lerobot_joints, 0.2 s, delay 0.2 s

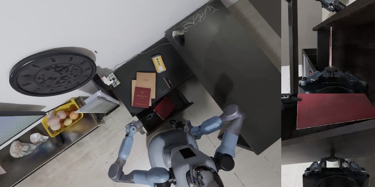R joints -156 -53 62 125 111 32 31, 298 -24 -99, 42 51 -75, 33 -86 -39, 30. L joints 36 -26 28 -97 49 -33 -11, 425 96 -8, 33 -88 -35, -13 33 -94, 5. Camera 453 226 1518, 11 -2 -99, -26 -97 -1
{"right_j1.pos": -156.3, "right_j2.pos": -52.8, "right_j3.pos": 62.2, "right_j4.pos": 125.0, "right_j5.pos": 111.1, "right_j6.pos": 32.4, "right_j7.pos": 31.0, "right_grip.pos": 29, "left_j1.pos": 35.7, "left_j2.pos": -25.7, "left_j3.pos": 27.6, "left_j4.pos": -97.2, "left_j5.pos": 49.0, "left_j6.pos": -32.8, "left_j7.pos": -11.2, "left_grip.pos": 5}

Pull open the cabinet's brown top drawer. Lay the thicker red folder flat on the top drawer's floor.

{"right_j1.pos": -156.3, "right_j2.pos": -52.8, "right_j3.pos": 62.2, "right_j4.pos": 125.0, "right_j5.pos": 111.1, "right_j6.pos": 32.4, "right_j7.pos": 31.0, "right_grip.pos": 0, "left_j1.pos": 35.5, "left_j2.pos": -32.0, "left_j3.pos": 29.2, "left_j4.pos": -94.3, "left_j5.pos": 50.0, "left_j6.pos": -27.4, "left_j7.pos": -5.9, "left_grip.pos": 17}
